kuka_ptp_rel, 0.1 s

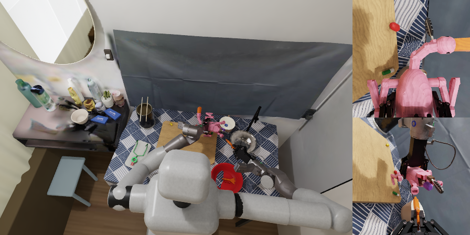R joints 31 103 -81 -118 -1 -26 -29, 368 -278 171, 77 60 -22, 48 -32 82, 4. L joints -41 -4 50 -83 -125 -38 59, 523 -147 129, 61 -43 -66, 72 -4 69, 62. Camera -181 10 1243, 56 4 -83, 7 -100 0

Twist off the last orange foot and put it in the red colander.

R: PTP_REL {A1 -0.41, A2 1.20, A3 -0.27, A4 0.11, A5 -1.75, A6 -2.16, A7 0.45}
R: GRIP(0.0)
L: PTP_REL {A1 1.95, A2 1.25, A3 1.13, A4 -2.57, A5 0.60, A6 1.24, A7 -2.14}
L: GRIP(21.1)
